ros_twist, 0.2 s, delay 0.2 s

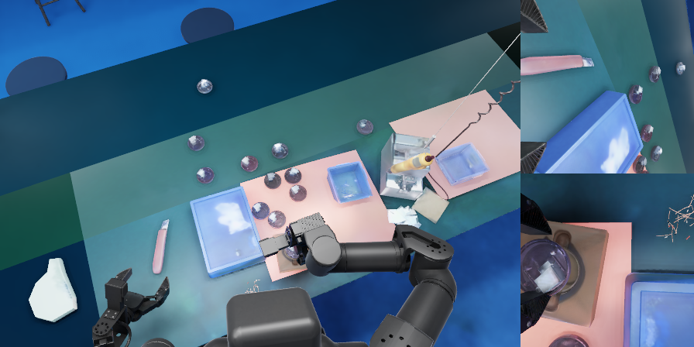R 335 -113 69, -1 0 -100, 95 30 -1, 63. L 264 324 148, 77 -24 -58, -27 -96 5, 108. Camera 54 17 1239, 43 -2 -90, -4 -100 0

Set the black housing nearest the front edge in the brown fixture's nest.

right_twist: {linear: {x: 0.001, y: 0.005, z: -0.024}, angular: {x: 0.00, y: 0.00, z: 0.00}}
right_gripper: {position: 0.022}
left_twist: {linear: {x: 0.000, y: 0.000, z: 0.000}, angular: {x: 0.00, y: 0.00, z: 0.00}}
left_gripper: {position: 0.108}
